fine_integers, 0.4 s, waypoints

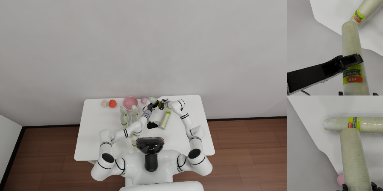R 511 -125 216, 48 24 -84, -83 42 -36, 46. L 502 -67 265, 82 -42 -39, 9 76 -64, 59. Camera -124 31 1406, 52 -1 -85, -5 -100 -2
51094,-12471,21584,-14374,21319,-967,4638,50218,-6668,26522,-3025,20411,-7972,5914

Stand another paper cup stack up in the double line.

51104,-12488,21583,-14373,21317,-959,3930,51103,-7140,26278,-3006,20390,-8009,5933
